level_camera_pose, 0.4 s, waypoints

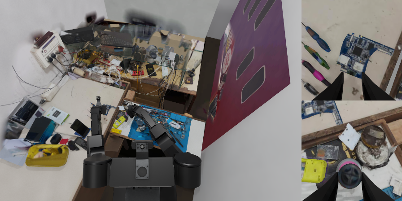R -156 1255 601, -51 77 38, 60 1 80, 35. L -377 1238 604, -4 88 47, 100 -1 9, 28. Camera 1314, 2 87 49, 100 -2 0
R461814400449577538560501580035 L406810401496588547600499509028

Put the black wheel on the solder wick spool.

R462817400451579538562500579020
